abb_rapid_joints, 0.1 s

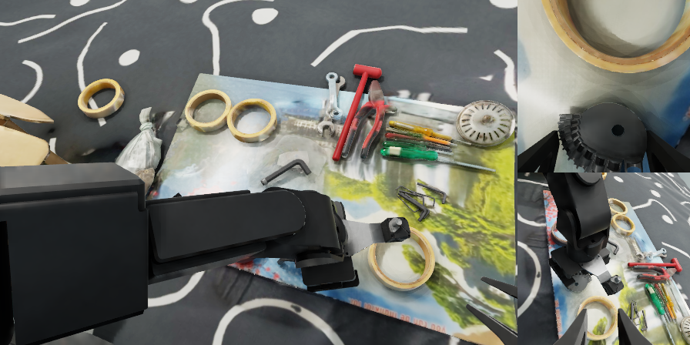R joints -11 52 40 -91 -7 32 -11, 356 -199 236, 39 79 -48, 91 -24 35, 22. L joints 39 9 -83 27 34 -13 -39, 413 -63 23, 14 -15 -98, -91 -42 -7, 65. Camera 271 -80 554, 40 29 -87, 34 -93 -15
T_ROB_R: MoveAbsJ [-10.7,51.5,40.5,-91.1,-6.8,32.0,-11.5], vmax, fine, tool0;
T_ROB_R: g_MoveTo 22.3;
T_ROB_L: MoveAbsJ [38.6,8.6,-83.1,26.8,33.9,-13.3,-38.5], vmax, fine, tool0;
T_ROB_L: g_MoveTo 65.2;

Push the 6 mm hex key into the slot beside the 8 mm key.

T_ROB_R: g_MoveTo 23.5;
T_ROB_L: MoveAbsJ [38.5,8.4,-83.2,27.3,33.7,-13.0,-38.7], vmax, fine, tool0;
T_ROB_L: g_MoveTo 31.2;
